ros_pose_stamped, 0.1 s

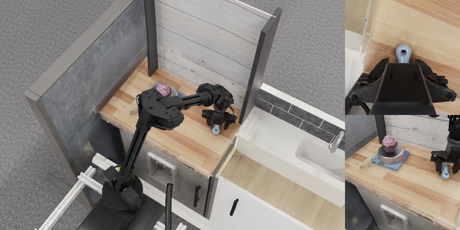R 345 -91 23, 1 0 -100, -34 94 0, 42. Camera -249 -329 1107, 43 29 -86, 55 -84 -1
pose: {position: {x: 0.3453, y: -0.0912, z: 0.0234}, orientation: {x: -0.175, y: 0.985, z: 0.000, w: 0.007}}
gripper: {position: 0.0416}

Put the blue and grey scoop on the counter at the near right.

pose: {position: {x: 0.3438, y: -0.0903, z: 0.0176}, orientation: {x: -0.175, y: 0.985, z: 0.001, w: 0.006}}
gripper: {position: 0.0402}
